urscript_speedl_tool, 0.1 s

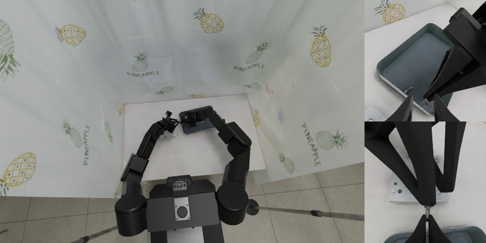R -21 1162 491, -78 62 -1, -14 -15 98, 3. L -52 1133 487, 70 50 51, 69 -29 -66, 22. Camera 1292, -1 92 40, 100 2 0

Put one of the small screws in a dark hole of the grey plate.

speedl(in_tool([0.000, 0.000, 0.000, 0.00, 0.00, 0.00]), a=5) # right
rq_move(255) # right
speedl(in_tool([-0.006, -0.004, 0.018, 0.00, 0.00, 0.00]), a=5) # left
rq_move(199) # left
